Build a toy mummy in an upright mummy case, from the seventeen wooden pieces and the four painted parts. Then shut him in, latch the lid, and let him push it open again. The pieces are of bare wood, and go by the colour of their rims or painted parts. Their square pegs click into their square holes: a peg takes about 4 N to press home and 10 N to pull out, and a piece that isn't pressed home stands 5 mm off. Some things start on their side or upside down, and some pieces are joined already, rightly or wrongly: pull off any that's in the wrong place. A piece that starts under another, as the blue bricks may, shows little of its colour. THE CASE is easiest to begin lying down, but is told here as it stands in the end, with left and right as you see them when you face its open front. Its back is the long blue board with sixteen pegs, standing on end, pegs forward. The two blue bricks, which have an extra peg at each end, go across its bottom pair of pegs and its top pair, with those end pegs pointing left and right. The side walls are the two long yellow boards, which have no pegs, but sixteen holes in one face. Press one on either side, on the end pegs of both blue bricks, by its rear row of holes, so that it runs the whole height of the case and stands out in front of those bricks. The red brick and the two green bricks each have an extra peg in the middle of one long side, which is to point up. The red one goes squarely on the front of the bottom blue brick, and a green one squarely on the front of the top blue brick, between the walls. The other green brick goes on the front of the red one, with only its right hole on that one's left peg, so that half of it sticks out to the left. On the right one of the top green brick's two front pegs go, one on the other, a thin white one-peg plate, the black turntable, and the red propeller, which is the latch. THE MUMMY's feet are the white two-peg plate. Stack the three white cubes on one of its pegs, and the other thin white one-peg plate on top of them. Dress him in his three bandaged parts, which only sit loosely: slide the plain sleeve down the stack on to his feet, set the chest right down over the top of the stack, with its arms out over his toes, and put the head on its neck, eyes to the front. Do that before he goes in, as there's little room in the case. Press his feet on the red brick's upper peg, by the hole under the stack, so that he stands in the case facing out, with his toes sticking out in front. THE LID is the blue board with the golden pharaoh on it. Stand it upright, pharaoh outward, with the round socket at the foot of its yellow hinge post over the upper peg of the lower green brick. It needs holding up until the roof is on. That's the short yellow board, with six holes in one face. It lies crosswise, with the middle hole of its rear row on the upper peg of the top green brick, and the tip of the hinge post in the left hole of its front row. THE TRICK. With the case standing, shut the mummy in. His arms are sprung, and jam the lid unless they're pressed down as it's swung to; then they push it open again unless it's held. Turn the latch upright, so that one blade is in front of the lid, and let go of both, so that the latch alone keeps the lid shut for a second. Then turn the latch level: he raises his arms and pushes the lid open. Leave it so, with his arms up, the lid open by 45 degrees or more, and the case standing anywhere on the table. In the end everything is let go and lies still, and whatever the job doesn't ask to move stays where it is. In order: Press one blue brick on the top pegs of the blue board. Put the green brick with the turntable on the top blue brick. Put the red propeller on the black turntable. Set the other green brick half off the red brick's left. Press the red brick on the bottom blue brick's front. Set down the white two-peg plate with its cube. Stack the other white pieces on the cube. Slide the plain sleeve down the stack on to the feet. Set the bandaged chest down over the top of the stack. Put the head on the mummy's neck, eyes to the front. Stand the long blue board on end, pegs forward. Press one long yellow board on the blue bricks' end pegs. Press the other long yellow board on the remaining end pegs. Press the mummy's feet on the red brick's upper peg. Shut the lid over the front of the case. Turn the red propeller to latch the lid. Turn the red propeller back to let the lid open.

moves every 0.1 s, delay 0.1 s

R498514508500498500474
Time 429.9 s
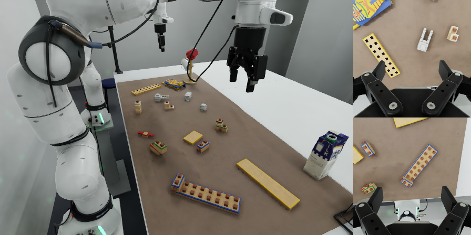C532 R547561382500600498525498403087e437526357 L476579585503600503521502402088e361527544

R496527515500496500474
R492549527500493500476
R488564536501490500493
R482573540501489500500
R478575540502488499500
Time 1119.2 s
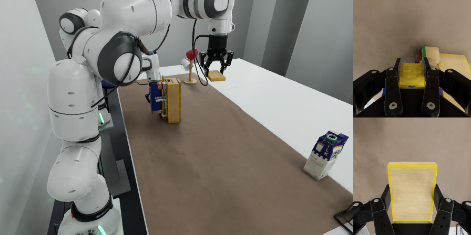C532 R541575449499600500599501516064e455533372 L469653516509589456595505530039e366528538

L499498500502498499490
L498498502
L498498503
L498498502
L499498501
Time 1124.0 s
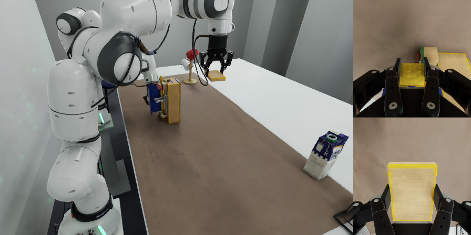C532 R541575449500600500599501516064e455533372 L467654514515587453594503535039e363528536

L499502502
hold
hold
hold
hold
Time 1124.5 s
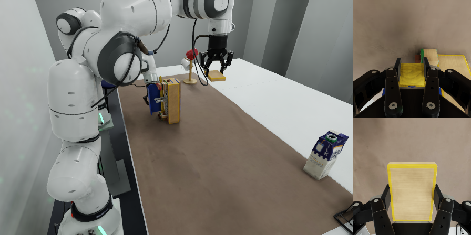C532 R541575449500600500599501516064e455533372 L467654514515587454594502535039e363528537

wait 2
L500501499
hold
L500502499
L500502500
L500503500
L500503500
L500503500
L500503499
L500502499
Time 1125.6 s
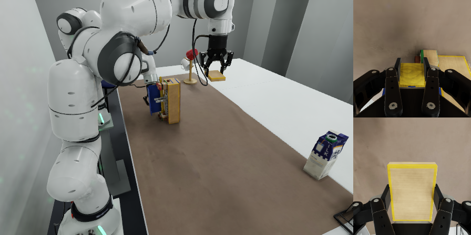C532 R541575449500600500599501516064e455533372 L467655514515587454594502535039e364528537

L500502499
L500502499
L500503499
L500503499
L500503500
L500503500
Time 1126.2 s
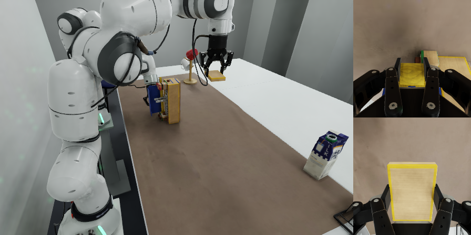C532 R541575449500600500599501516064e455533372 L467656514515587454594502535039e364528537

L500503500
L500503500
L500503500
L500500500
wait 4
L499501500
L499501501
L500501501
L500501502
L501501502
L501501502
L501501502
L500501503
L499501503
L499501503
L499501503
L499501504
L500501504
L500501504
L501501504
L501502504
L500502503
L500501503
L501501503
L501500503
L501500503
L501500503
L501500503
L501500503
L501500502
hold
hold
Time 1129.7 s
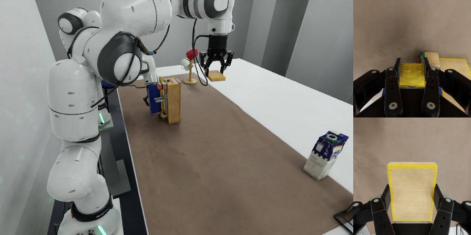C532 R541575449500600500599501516064e455533372 L467657515515587454593503535039e365528537

hold
hold
L500499500
L500498499
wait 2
L500498499501500501490
L500498499
L500498499502500501490
L500498499
L500498499
L499498499502499501490
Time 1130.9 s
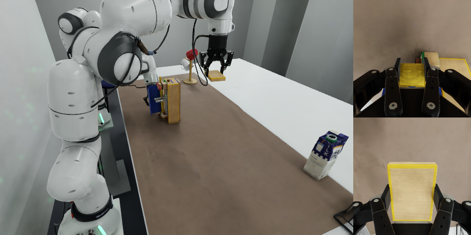C532 R541575449500600500599501516064e455533372 L467656515515588455594502534039e365528537

L499498499
L499498499502499501490
L500498499
L500497499502500500490
L500496500
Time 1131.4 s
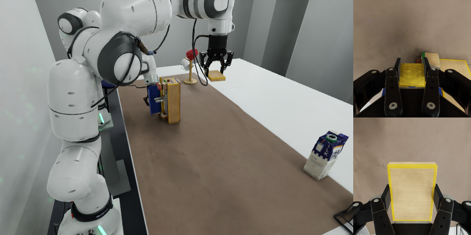C532 R541575449500600500599501516064e455533372 L467657515514589457593503536039e365528537

L500496500502500500490
L500496500
L500496499502500501490
L500496500
L500497500
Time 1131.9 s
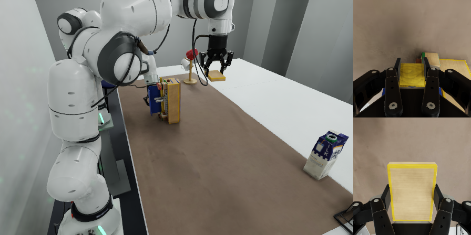C532 R541575449500600500599501516064e455533372 L467656515513590459593503536039e365528537

L500498499501500501490
L500498499
L499498499501500501490
hold
L500499499501500501490
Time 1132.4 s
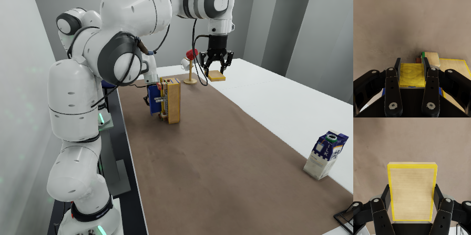C532 R541575449500600500599501516064e455533372 L467655515513591460593503536039e364528536

hold
L497501499502501502490
L497502499
L497502499
L498501499
